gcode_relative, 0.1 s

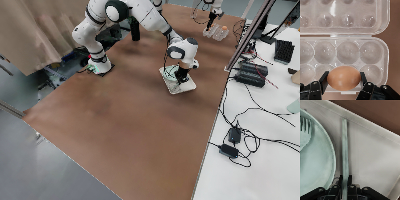R 672 -373 18, -3 -3 -100, 95 -31 -2, 11. L 659 507 62, 1 -1 -100, -7 -100 1, 60. Camera 821 -1098 778, -29 50 -82, 87 49 -2

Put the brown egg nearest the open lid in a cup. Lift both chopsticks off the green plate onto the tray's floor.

T1 G91 G1 X0.0 Y0.0 Z0.5 A0.0 B0.0 C0.0 S0.0
T2 G91 G1 X0.0 Y0.0 Z0.0 A0.0 B0.0 C0.0 S20.3
